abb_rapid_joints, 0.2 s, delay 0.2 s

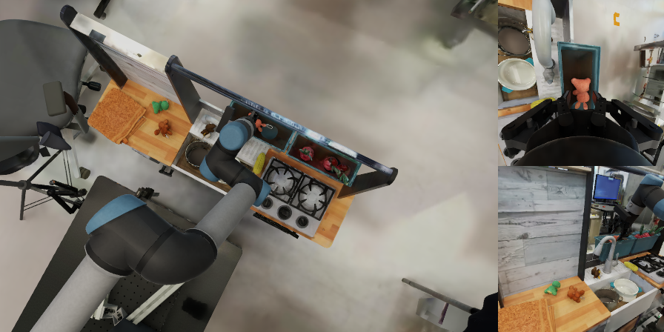R joints -189 -9 61 -166 -86 -99, 861 16 355, 40 0 -92, 92 2 40, 48. Camera 595 -127 1615, 10 6 -99, 48 -88 0
MoveAbsJ [-189.0,-8.9,61.3,-165.5,-86.0,-99.1], vmax, fine, tool0;
g_MoveTo 48.2;

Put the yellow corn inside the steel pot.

MoveAbsJ [-189.6,-14.3,69.7,-168.3,-86.2,-104.6], vmax, fine, tool0;
g_MoveTo 48.3;
